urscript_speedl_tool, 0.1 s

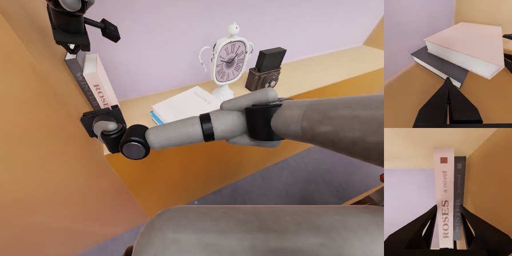R -287 322 394, -42 22 88, -90 0 -43, 48. L -336 155 455, -53 78 33, 32 55 -77, 0. Base. Camera 434, -1 72 70, 100 1 0

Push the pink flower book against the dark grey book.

speedl(in_tool([0.007, 0.007, -0.053, -0.05, 0.00, -0.01]), a=5) # right
rq_move(227) # right
speedl(in_tool([0.000, 0.000, 0.000, 0.00, 0.00, 0.00]), a=5) # left
rq_move(255) # left
set_base([0.000, 0.000, 0.00])
